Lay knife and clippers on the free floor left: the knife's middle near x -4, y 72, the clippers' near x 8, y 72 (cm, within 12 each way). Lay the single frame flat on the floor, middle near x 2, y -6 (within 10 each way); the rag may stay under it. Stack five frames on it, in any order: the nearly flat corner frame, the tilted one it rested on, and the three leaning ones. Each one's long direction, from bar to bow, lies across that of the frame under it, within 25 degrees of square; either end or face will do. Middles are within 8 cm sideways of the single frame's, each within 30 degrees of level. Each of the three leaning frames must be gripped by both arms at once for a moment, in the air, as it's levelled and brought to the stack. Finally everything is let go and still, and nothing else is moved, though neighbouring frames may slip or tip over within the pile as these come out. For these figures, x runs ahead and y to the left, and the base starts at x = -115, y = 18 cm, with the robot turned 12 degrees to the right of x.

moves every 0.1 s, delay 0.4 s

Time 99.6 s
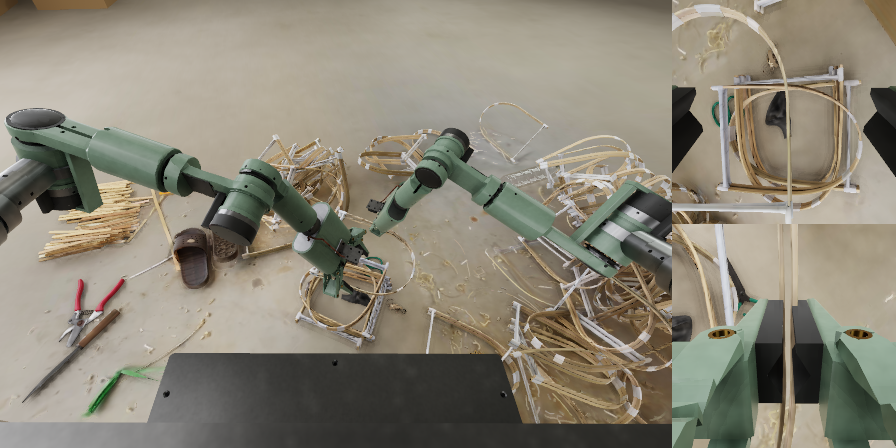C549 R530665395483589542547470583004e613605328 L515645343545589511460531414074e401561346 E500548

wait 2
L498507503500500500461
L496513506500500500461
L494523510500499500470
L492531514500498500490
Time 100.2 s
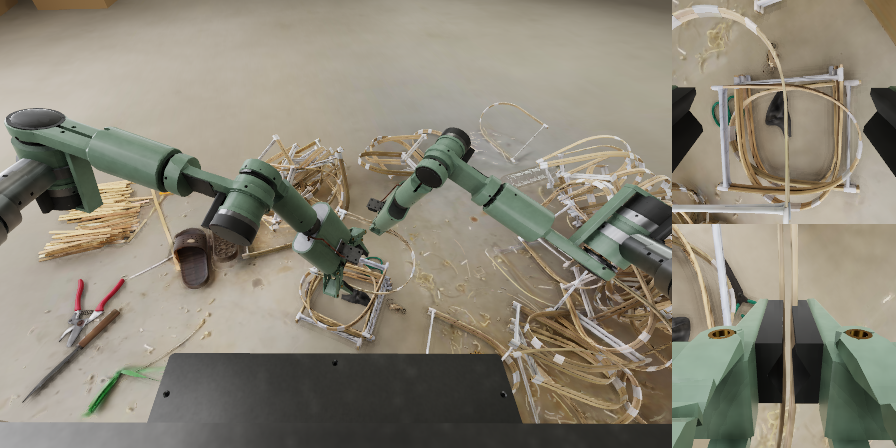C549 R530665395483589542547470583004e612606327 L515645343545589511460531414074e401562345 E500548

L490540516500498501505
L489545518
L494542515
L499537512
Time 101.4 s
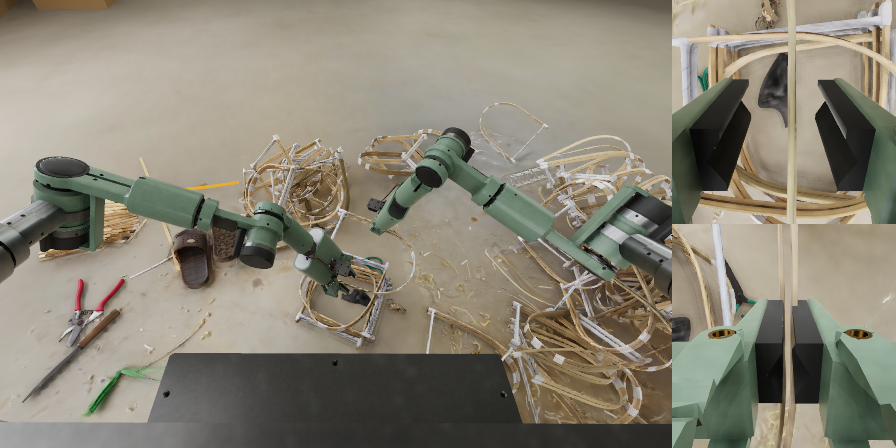C549 R530665395483589542547470583004e612606327 L511679357544589512462531413033e401578341 E500548

hold
L500500500500500500467
L500500501500500500467
R494506498497500501497 L493502497497500501479
R489513495494500503497e486510493 L488503493494500503500
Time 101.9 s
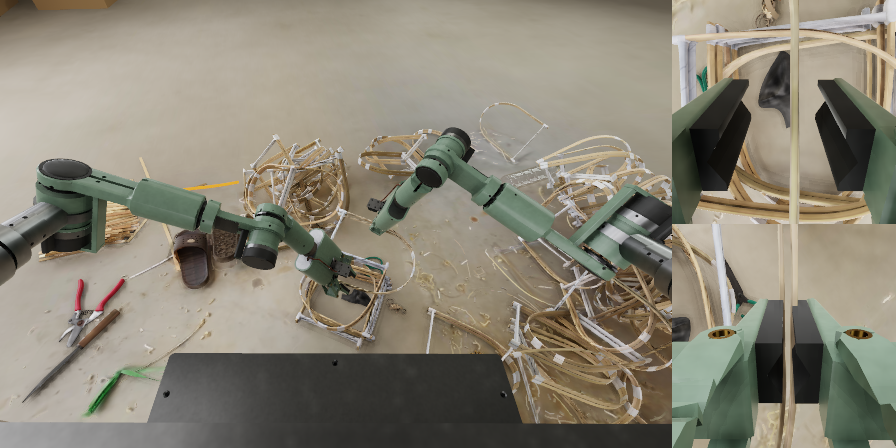C549 R530665395483589542547470583004e612606327 L511679357544589512462531413033e401579341 E500548

R480522491490500506497e480512490 L479504488490501505500
R474530488486501507497 L472505485486501507500
R474535488486501507497 L474511487486501507497
R477538490488500506497 L477516489488500506497
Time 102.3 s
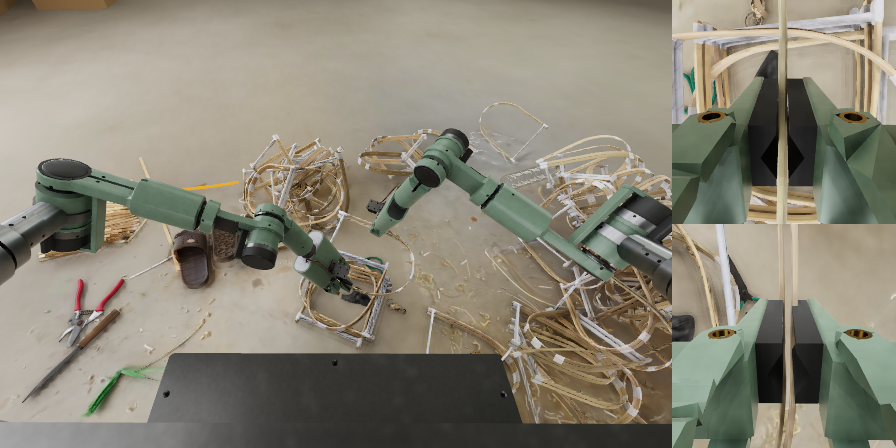C549 R529667395482590539548473584004e610607327 L510680355543590509461527412004e401578341 E500548

R484537493492499504497 L485523493492499504497
R490535495496499502497 L492529496496500502497
R496525497e488508491 L497522498
R499515498e491507492 L500515499
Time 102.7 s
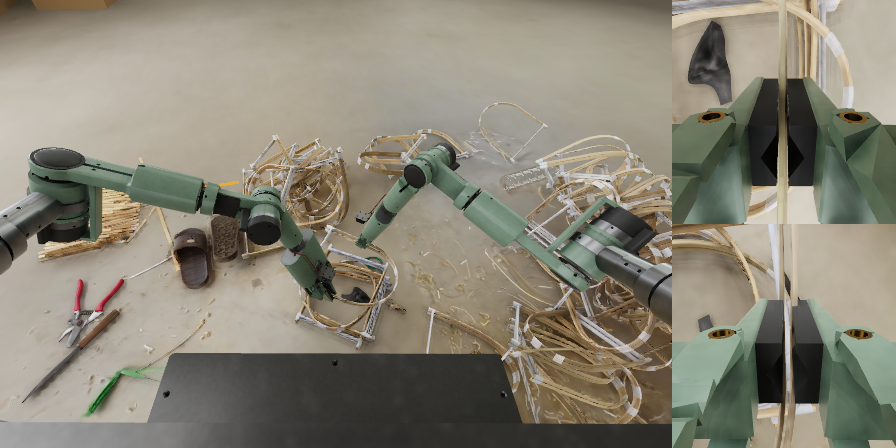C549 R518683390472594520551497586004e601611323 L497685349532594489458504409004e401576341 E500548

R499510499 L500511499
R499508500 L500508499
R499504500 L500504500
hold
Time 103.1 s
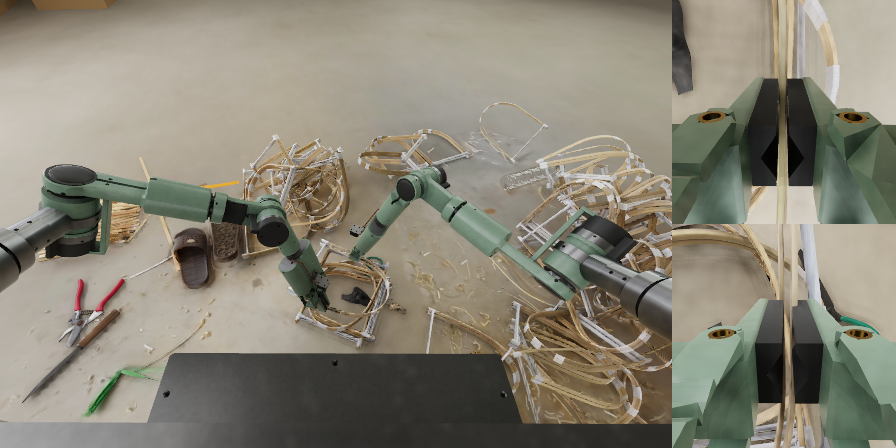C549 R516694389471594517551500586004e596613321 L495694349531594486458500409004e402581340 E500548

hold
hold
R500500500500500500540 L500500500500500500540
R499499500500500500540 L500500500500500500540
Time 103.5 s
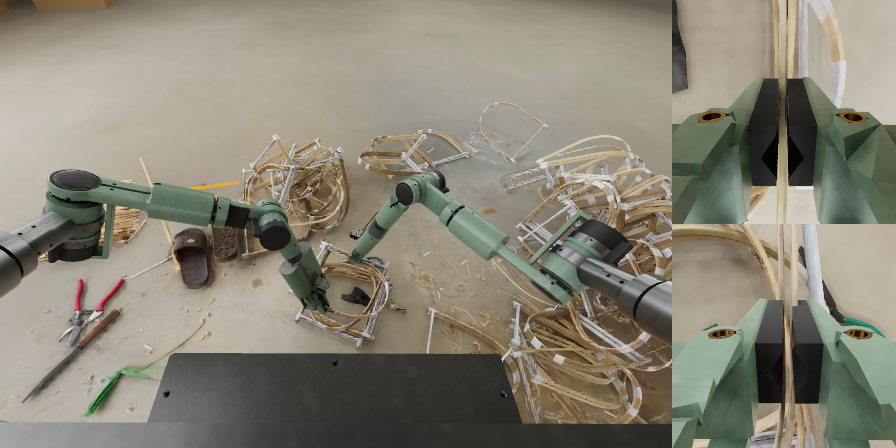C549 R516696389471594516551501586004e595613320 L495696348531594486459500409004e403583339 E500548

R500494500500500500540 L500494500500499500540
R501489500500501500540 L500488500500499500540
R504480501501503498532 L500478500499498500532
R506473502503504496521 L499469501499496500521
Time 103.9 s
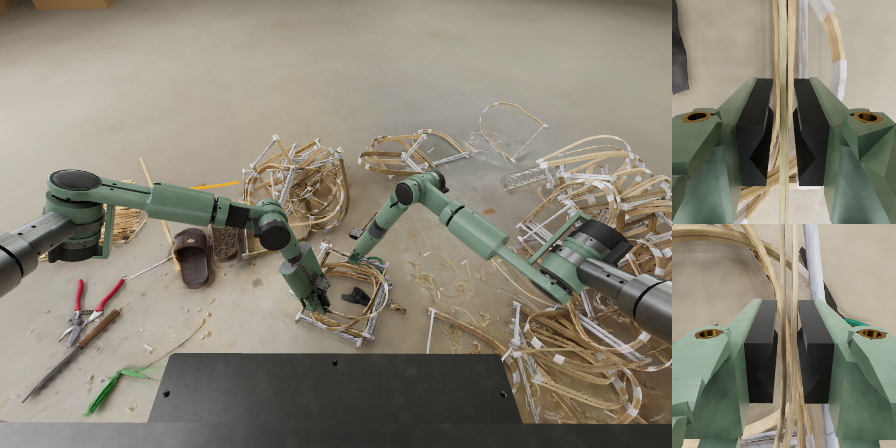C549 R516696389471594516550501587029e595613320 L495696348531594486458500409030e403582339 E500548

R522470504505506492508 L500456506498490499508
R539469505506509490500e513501500 L500447511497485499500
R552481507507510489500e520506496 L501453518496480498500
R559493507507510489500 L501462523496475498500
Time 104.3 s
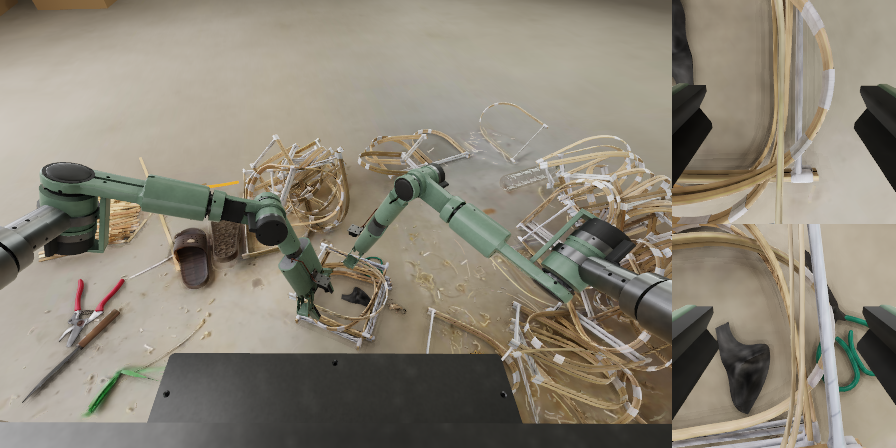C549 R516688388474595518553498585073e597613321 L495688348531594485461499408073e400577341 E500548

R562498507507510489500 L500470525495474498500
R561498507507510490500 L501476526495475498500
R561498506506510490500 L501479526495474498500
R562498506506510489500 L501480525495474498500
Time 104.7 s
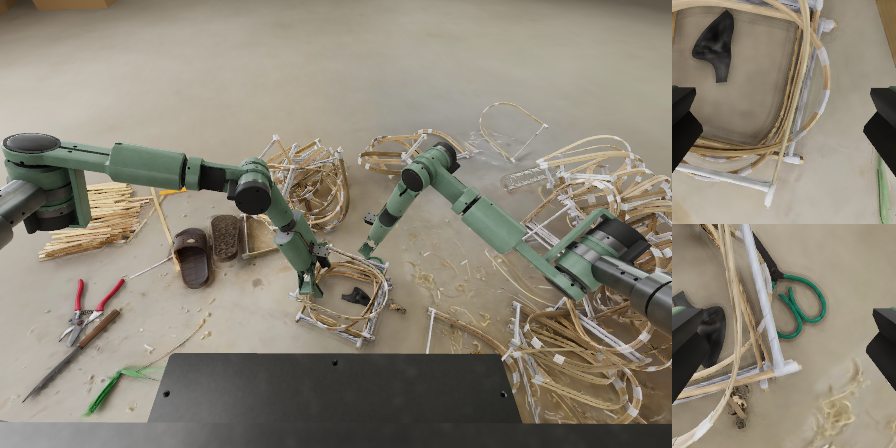C549 R536679391492595530562481576073e604613321 L496667355537592490492493401074e393568344 E500548

R561498506507510489500 L501481525495475498500
R561498506507510489500 L501481525495475498500
R561498506506510489500 L500480526495474498500
R561497506507510490500 L500480526496475498500
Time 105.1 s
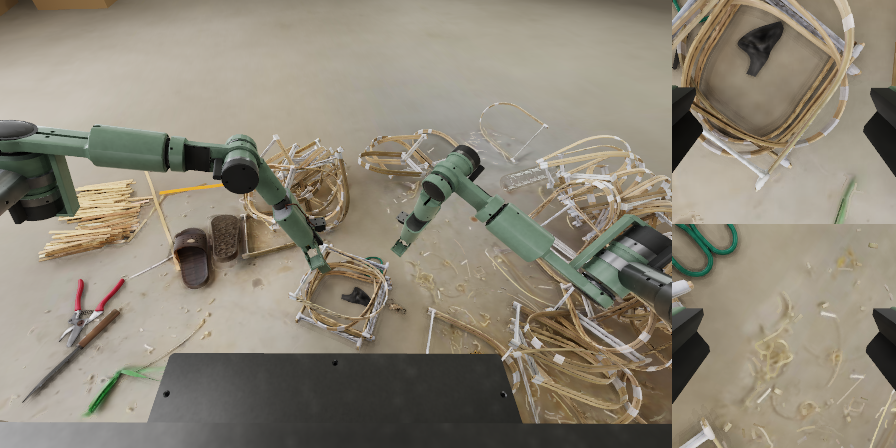C549 R562678394512591539568463563073e615615319 L496658366542591499531484406074e389564344 E500548

R561497506507510490500 L501481525496476498500
R562497506506510489500 L501481525495475498500
R561497506507510489500 L501484521496479498500
R561497505507510490500 L501487517497484499500
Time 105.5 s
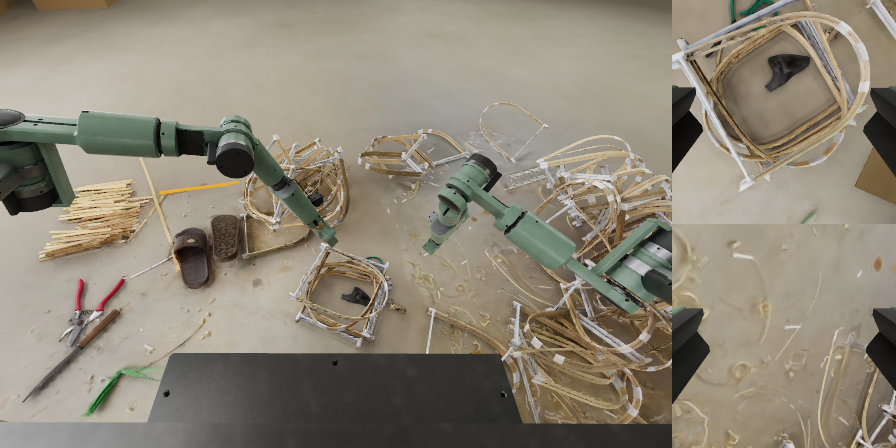C549 R588677396533583545569447548073e624615316 L497650377543590508564476428074e388560345 E500548

R560497505506510490500 L500490514497487499500
R560497506507511490500 L500491511498489499500
R558497505507510490500 L500495505499494500500
R555497505506509490500e512494501
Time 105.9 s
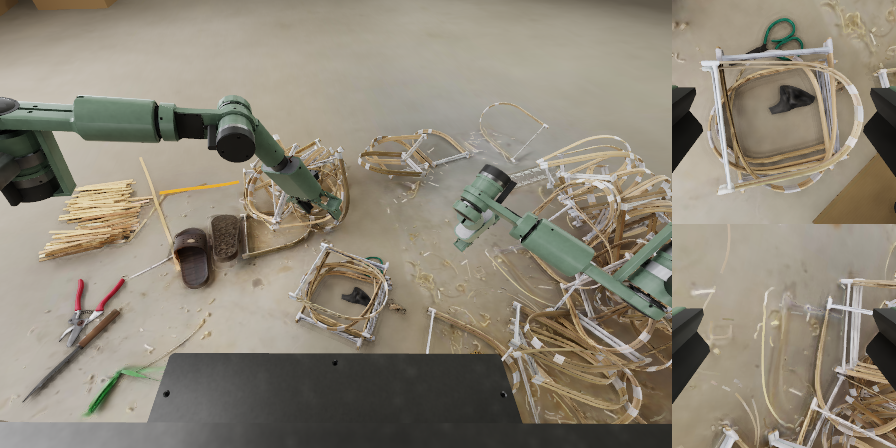C549 R611676398550573547566433534073e631615314 L496644386542590516582470452074e389557346 E500548

R544497504505507492500e509494502
R535497504504505494500
R532497504504505494500
R533498503504506494500
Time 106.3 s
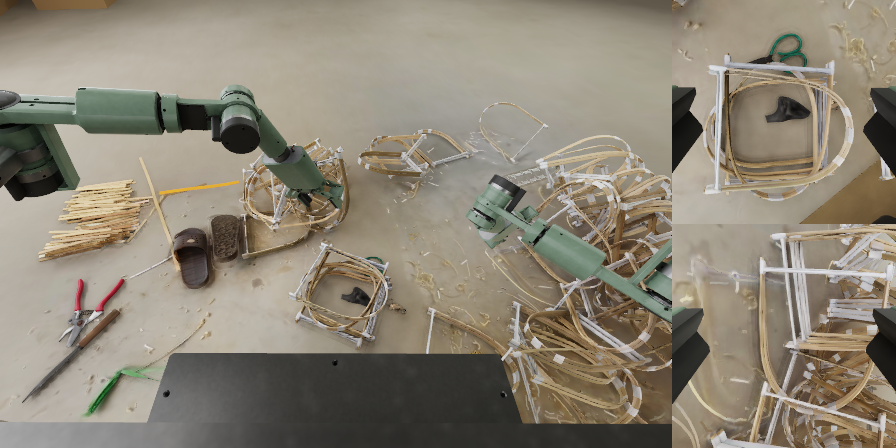C549 R640675400569558543558420515073e637614312 L497641389540590519587469463074e391555346 E500548

R518499502502503497500
R504499501
hold
hold
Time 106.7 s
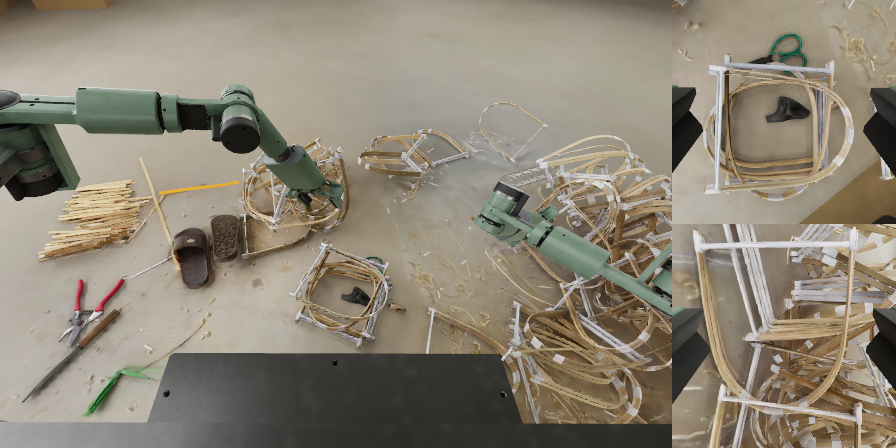C549 R653675402576550541552415507073e639613313 L497641389540590519587469463074e391555346 E500548

hold
R507500500500500500485
R513500500500500500485
R525499500500501500488
R534498500
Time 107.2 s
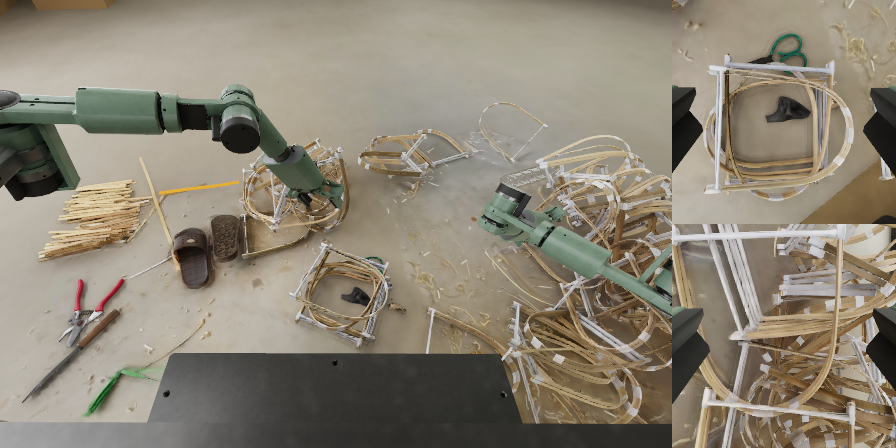C549 R656674402578548540550414506073e640613312 L497641389540590519588469463074e391555346 E500548

R544497500499501500500
R552498500
R551503503
R548508505499501499500
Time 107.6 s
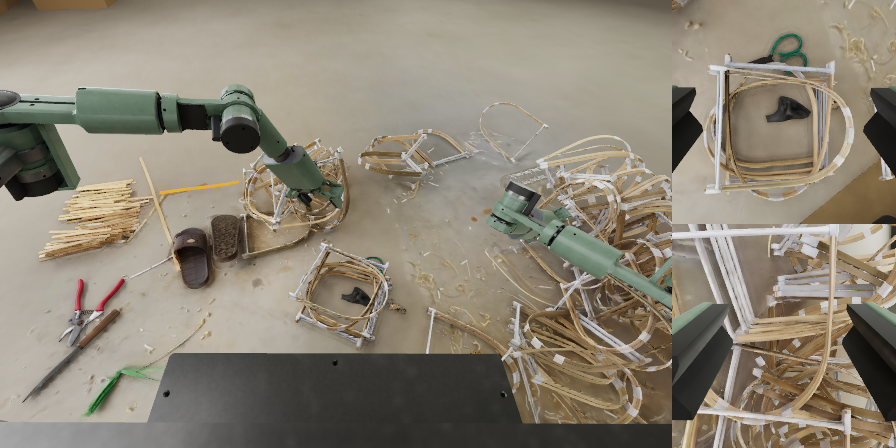C549 R663673403578548540551414505055e644611311 L497641389540590519588469463074e391555346 E500548

R536510506
R525511507
R516510506
R511507504
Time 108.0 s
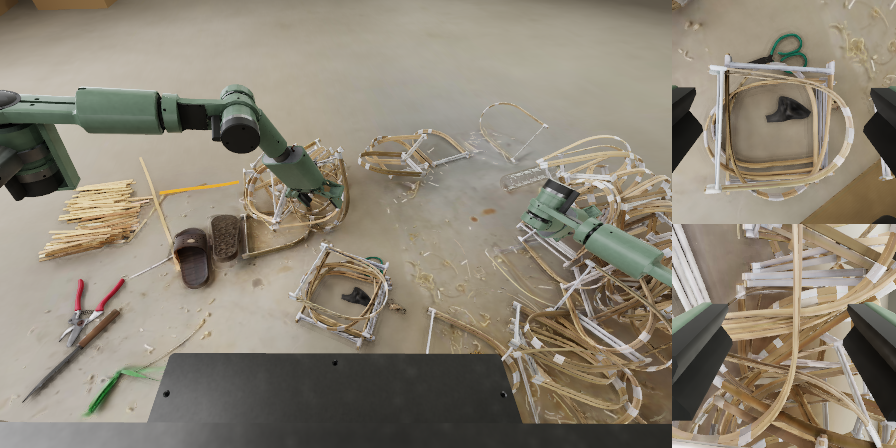C549 R687674404579548538550414506056e654608308 L497641389540590519587469463074e391555346 E500548

R505503502
hold
hold
hold
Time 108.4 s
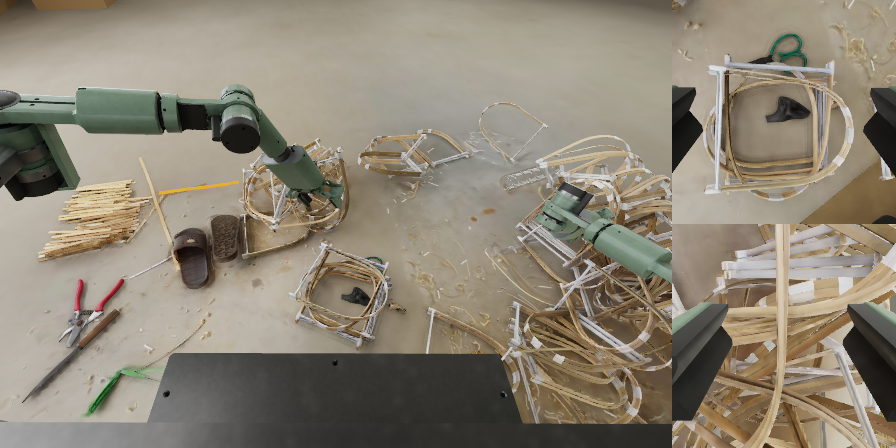C549 R695678406579548538550413506056e655607308 L497641389540590519588469463074e391555346 E500548

hold
R505504502500500500460
R509508504500500500460
R506505502500500500460
R501502500500500500475
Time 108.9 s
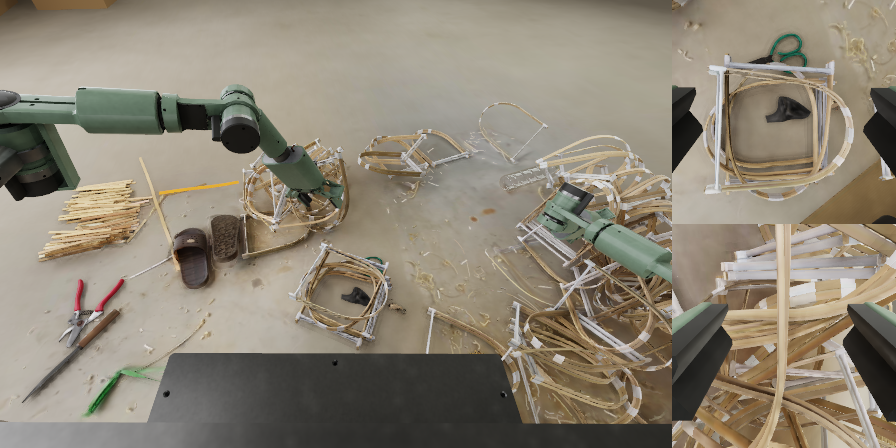C549 R696679406579548538550414506056e655607308 L497641389540590519588469463074e391555346 E500548

R500500500500500500494
hold
R496498506501498500500
R492495512502497500500
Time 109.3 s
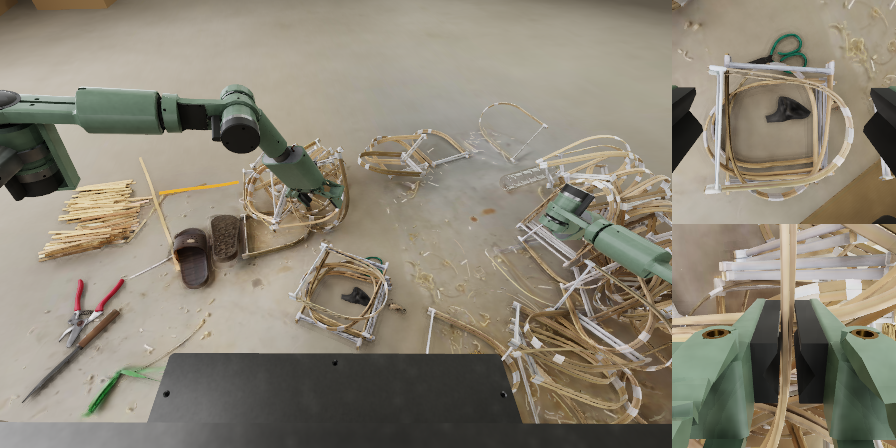C549 R698681407579548538550414506004e654607309 L497641389540590519588469463074e391555346 E500548

R489493517502497501497
R487492520502496501497
R484488521503496501497
R482485520503496500497
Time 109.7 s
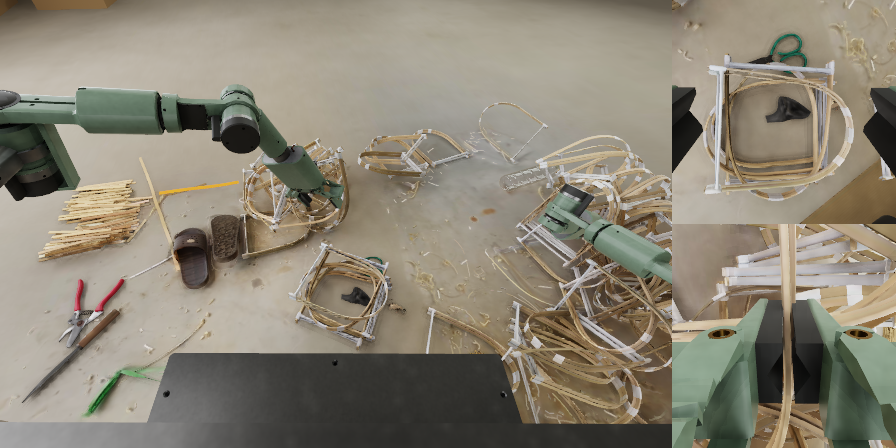C549 R697680409578548540550414506004e654607309 L497641389540590519588469463074e391555346 E500548

R473474515
R464464509
R455467501500502503497
R448473493500504505497
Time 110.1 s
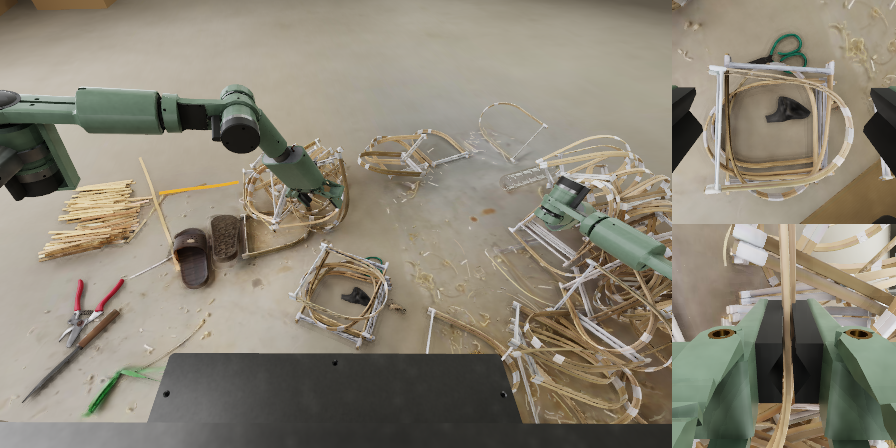C549 R690675418575547546551414506004e652606312 L497641389540590519588469463074e391555346 E500548

R444484485499505506497
R443492480499507507497
R443495478499508508497
R442495477499507508497
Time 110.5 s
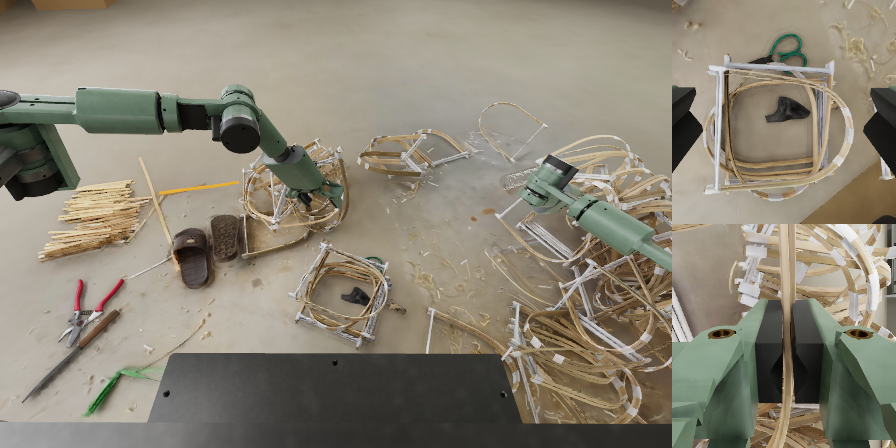C549 R671661419575549545553415504004e647604317 L497641389540590519588469463074e391555346 E500548

R442497477499508509497
R442498477499508509497
R442498477499508509497
R442498477499509509497
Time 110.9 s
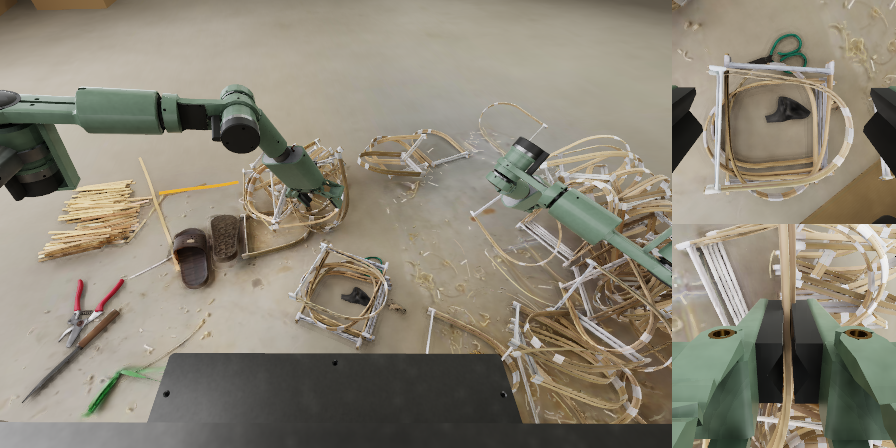C549 R650659410573557536561421500004e637605321 L497641389540590519588469463074e391555346 E500548

R442499477499509509497
R441500477499509510497
R441501477498509510497
R442502477498509510497e456502499
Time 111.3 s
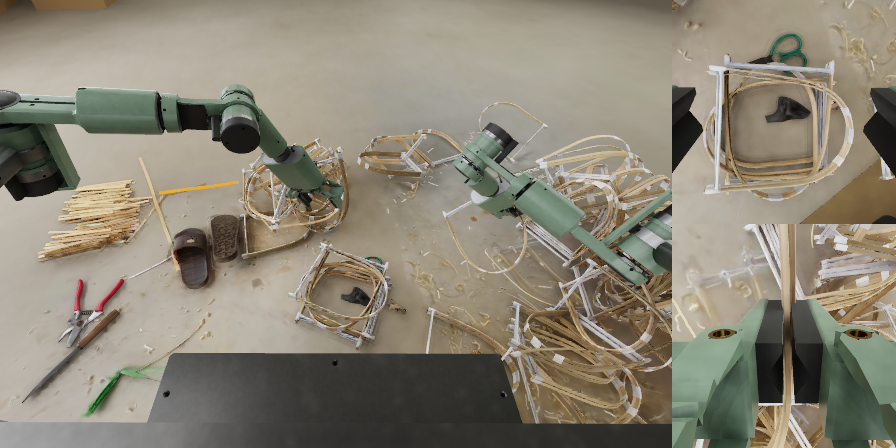C549 R622657399568569525572431491004e620606326 L497641389540590519588469463074e391555346 E500548

R442503477499510511497e456502496
R441504476499510511497
R441503477498510510497
R442502476498510510497
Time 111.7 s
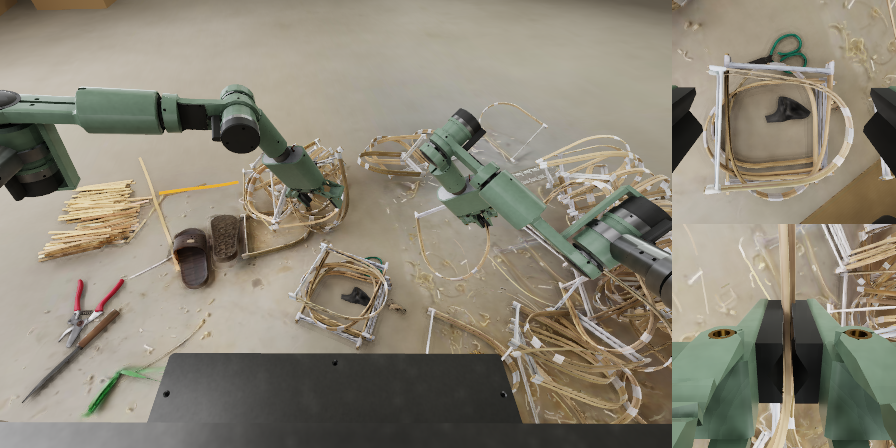C549 R600658390561578515579441483004e605606327 L497641389540590519588469463074e391555346 E500548

R442502477499509511497
R442503477499509511497
R451502480498508509497
R459501483499507507497
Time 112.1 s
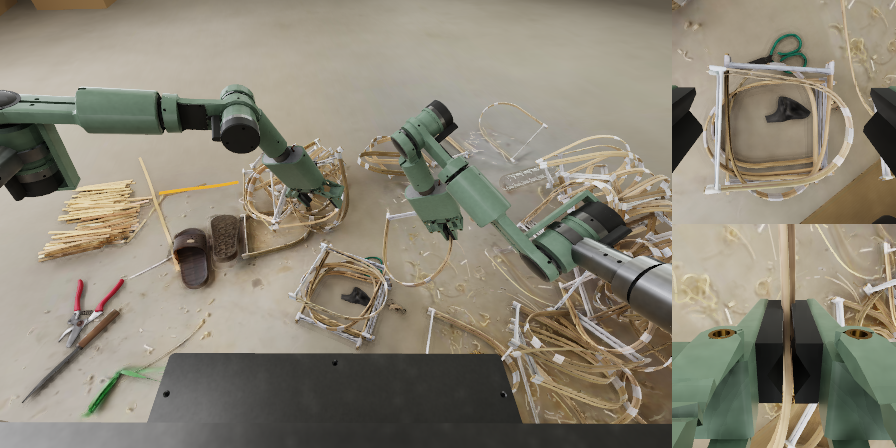C549 R572659378548587503584455469004e586605325 L497641389540590519588469463074e391555346 E500548

R469501487499505505497
R477502491499504504497
R487501495500502503497
R497500499
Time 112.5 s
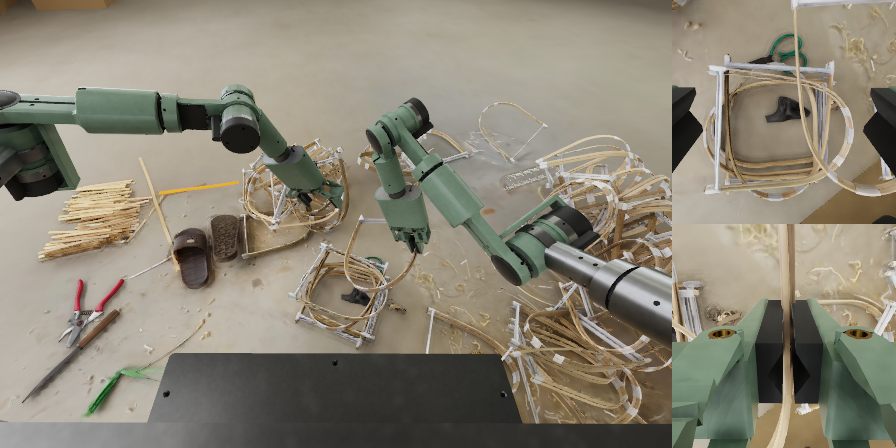C549 R552660370537593497584465460004e575603323 L497641389540590519588469463074e391555346 E500548

hold
hold
hold
L501507499500500500461
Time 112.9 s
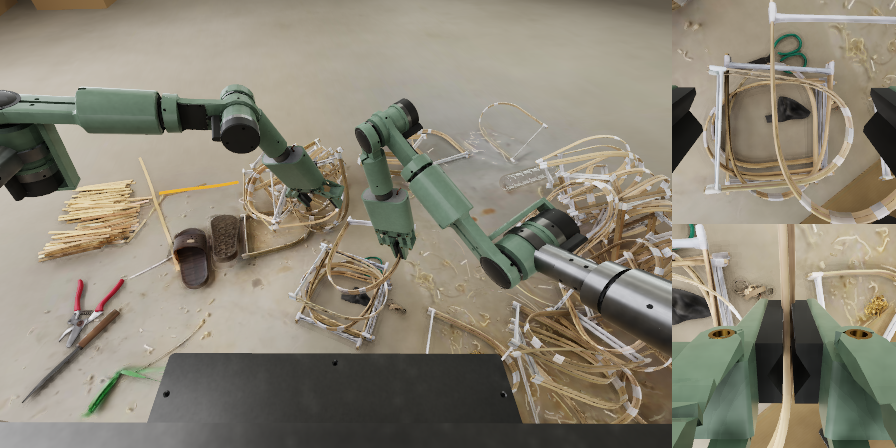C549 R544660367532595495584469456004e570602321 L497641389540590519588469463074e391555346 E500548

L501513498500499500461
L503522497499499500470
L503532496499499501490
L506540493499498501505
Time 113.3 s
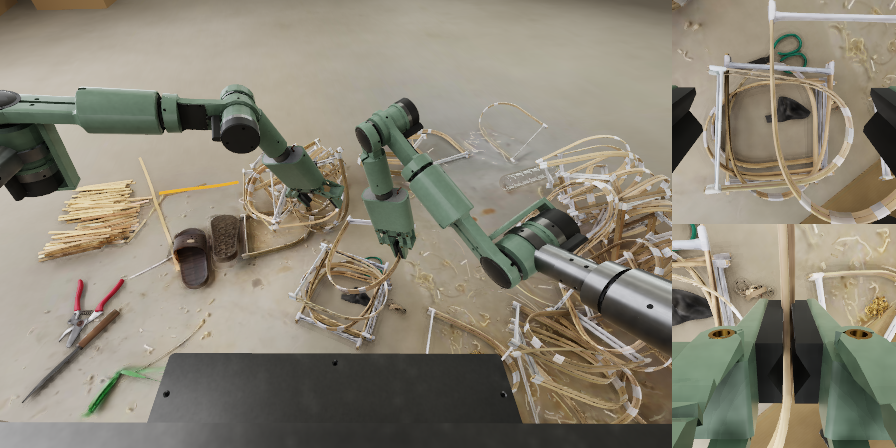C549 R544660367532595495584469456004e570602321 L497640389540590519587469463066e392556346 E500548

L508546492
L508541492
L508535493499499501500
L506526496
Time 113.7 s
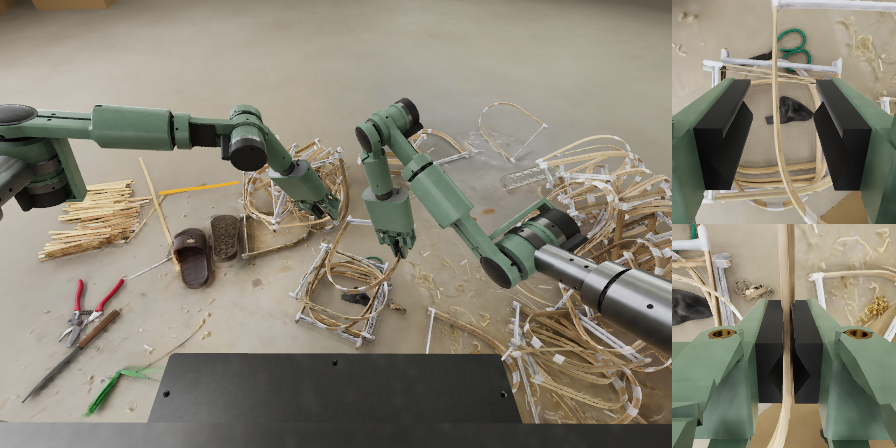C549 R544660367532595495584469456004e570602321 L498651388539590519588469465032e394561345 E500548

L505518497
L504513498
L503511498
L502506499
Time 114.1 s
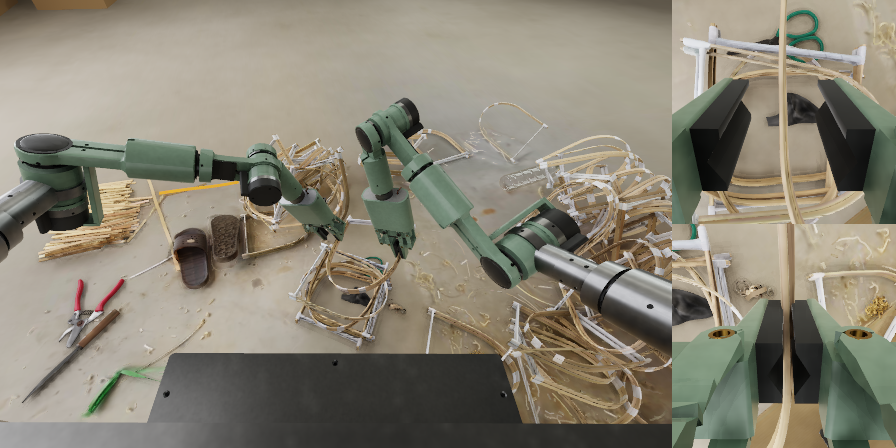C549 R544660367532595495584469456004e570602321 L502668385538591519589469467033e400571343 E500548

L501502499
hold
hold
L500500500500500500467
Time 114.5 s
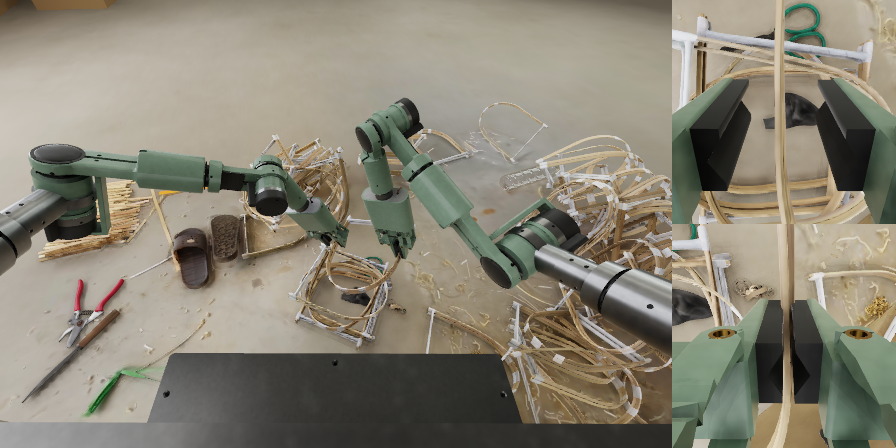C549 R544660367532595495584469456004e570602321 L503673385538591519589469467033e402573342 E500548

L500500500500500500467
R495507497502500503497 L494502498502500503479
R490513495503500506497 L488503497503501506500
R483524490504501510497 L480505494505502510500
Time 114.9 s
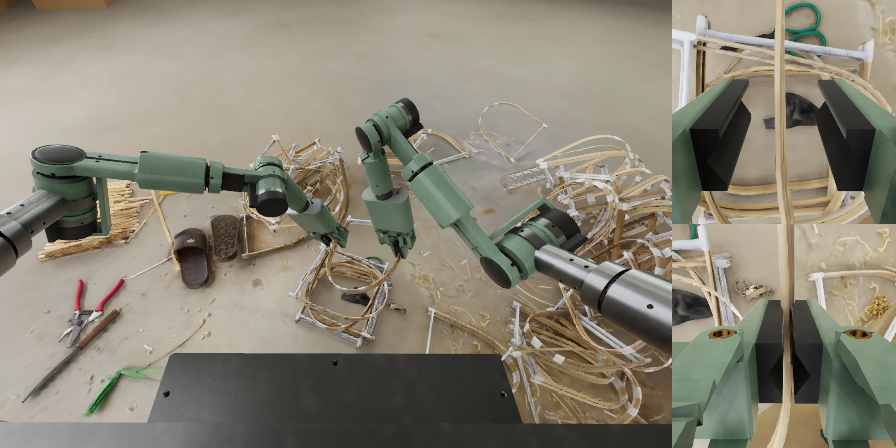C549 R544660367532595495584469456004e571603321 L503673385538591519589469467022e402574342 E500548

R477532487506501514497 L473506491507501514500
R478538486506501513497 L475511491507502514497
R480541487506501512497 L479517491506502512497
R487540491504500508497 L487524493504501508497
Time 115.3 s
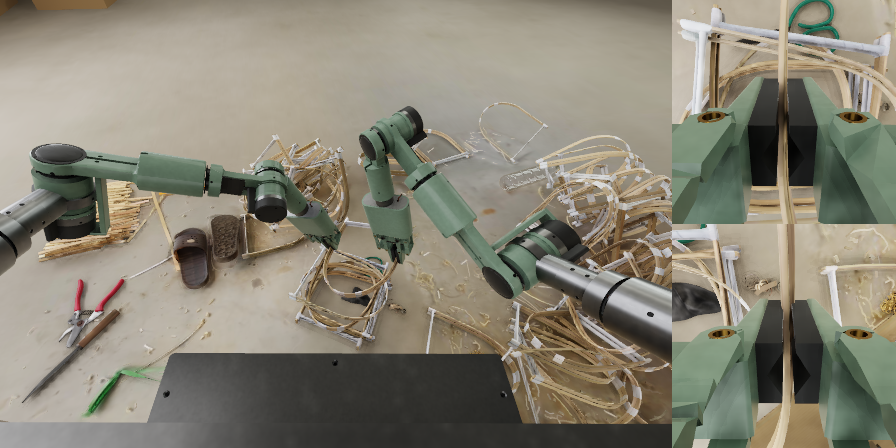C549 R540665365523597499586479454004e573610316 L498674384530593523592479466004e403573343 E500548

R494538494501500504497e514514488 L494529496502501504497
R497527497e512506497 L497523498
R500516499 L499516499
R500511500 L500511499
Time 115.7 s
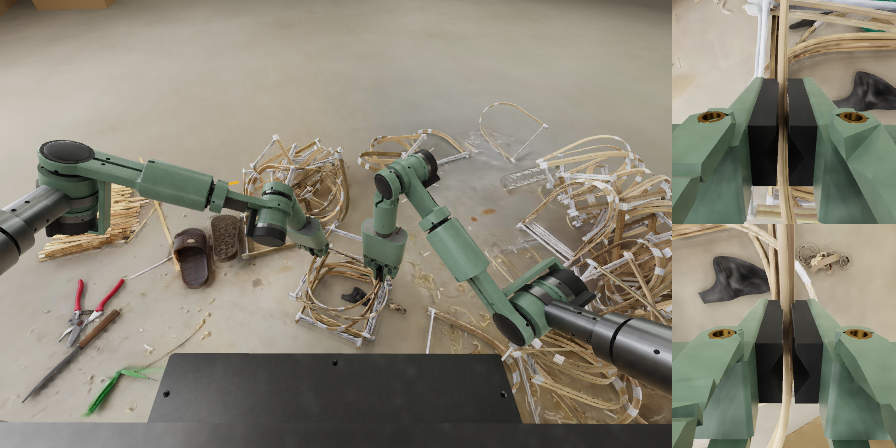C549 R531682360505600507588499452004e578621305 L489681380514594530593498464004e405574342 E500548

R500508500 L500509499
R500504500 L500505500
hold
hold
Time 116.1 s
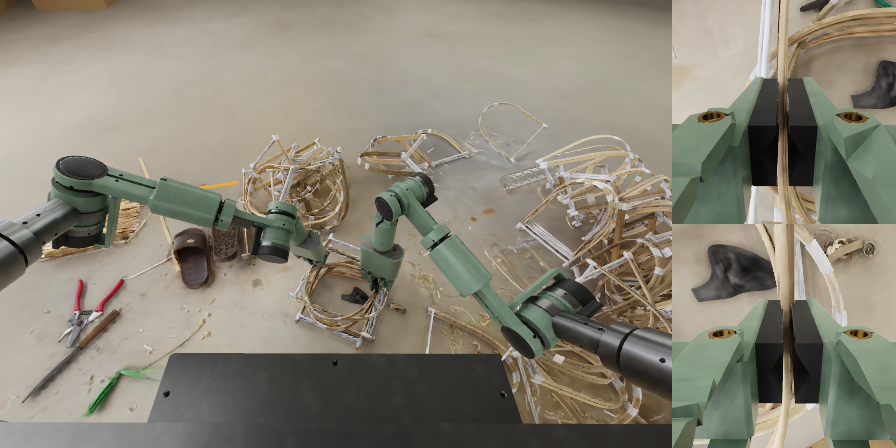C549 R530690360504600507588500452004e581624302 L488689380513594531593499464004e407578341 E500548

hold
R500500500500500500540 L500500500500500500540
R500500500500500500540 L500500500500500500540
R500494500500500500540 L500495500500500500540
